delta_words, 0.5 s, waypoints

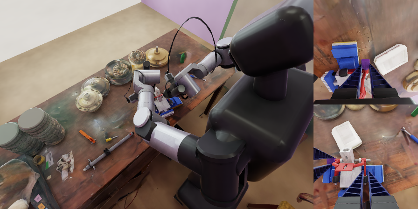R 83 820 585, -23 86 45, 90 2 44, 15. L -52 851 562, -7 99 15, -42 -16 89, 24. Camera 910, 0 85 53, 100 0 0

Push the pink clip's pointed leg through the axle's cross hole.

R right 57 up 11 away 41 tipaway 6 ccw 2 tipleft 3 close 1 L left 1 down 1 near 1 tipnear 3 tipright 1 close 24
